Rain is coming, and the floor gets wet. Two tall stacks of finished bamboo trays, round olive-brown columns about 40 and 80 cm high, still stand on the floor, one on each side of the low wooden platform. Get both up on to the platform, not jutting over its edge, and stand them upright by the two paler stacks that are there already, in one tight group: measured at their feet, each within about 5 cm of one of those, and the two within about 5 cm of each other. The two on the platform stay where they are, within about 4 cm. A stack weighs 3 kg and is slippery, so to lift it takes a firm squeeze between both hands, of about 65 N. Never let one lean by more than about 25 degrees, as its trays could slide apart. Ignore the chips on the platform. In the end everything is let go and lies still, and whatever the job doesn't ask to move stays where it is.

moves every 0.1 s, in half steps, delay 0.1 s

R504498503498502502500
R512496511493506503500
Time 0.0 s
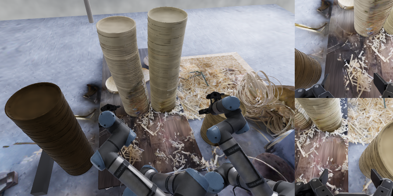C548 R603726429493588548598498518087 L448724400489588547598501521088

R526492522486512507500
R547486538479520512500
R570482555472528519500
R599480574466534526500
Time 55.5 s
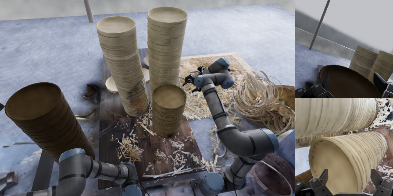C548 R574715473442581506579558478087 L345634367523500597588457480088

hold
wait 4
R484466507514496501500
R445374521549484502500
R393240523593470505500
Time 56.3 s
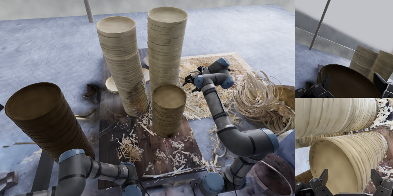C548 R573715474442581507579558480087 L345634367523501597588457480088

R400254518587472506500
R421302508569478504500
R402218480592472509500
R425276478572478507500
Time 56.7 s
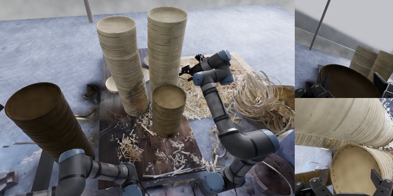C548 R562688477439575526578562508087 L345634367523500597588457480088

R402170439603472513500
R426234442583478513500
R447298450561484511500
R451264422571484515500
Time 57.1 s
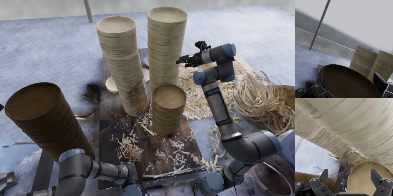C548 R552656473432559544573556538087 L345634367523500597588457480088

R460280418565486513500
R469320430553488511500
R480374447537492508500
R490428467522496504500
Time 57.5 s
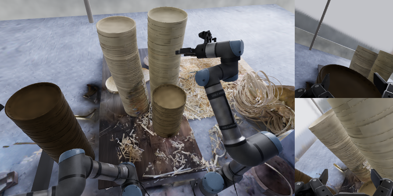C548 R546632464427543553568548555087 L345634367523500597588457480088

R495464483512498502500
R500482492
R501490494
R501494496
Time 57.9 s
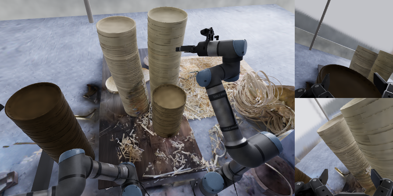C548 R545625462425538554567545559087 L345634367523500597588457480088

hold
hold
hold
hold
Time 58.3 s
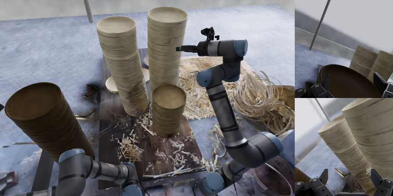C548 R546625461425538555566545560087 L345634367523501597588457480088

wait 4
R486502507
R449502518504496503500
R389502534509490504500
R315504548515484507500
R235506547522476513500
R272506537518480512500
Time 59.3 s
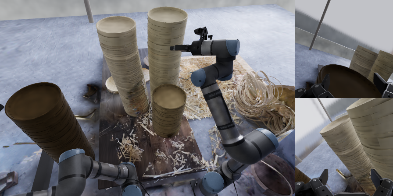C548 R534625465423535553564544563087 L345634367523501597588457480088

R214512519521476517500
R282510506514482513500
R216518482517476518500
R280514479514482513500
